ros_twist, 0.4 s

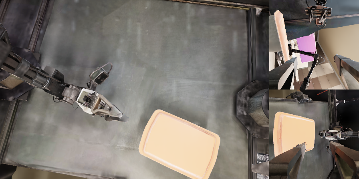R -189 -293 264, -22 83 -51, 10 54 84, 39. L -112 19 159, -21 -93 29, 7 28 96, 62. Camera -162 -25 698, 24 4 -97, 15 -99 0

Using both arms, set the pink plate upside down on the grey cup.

finished: true
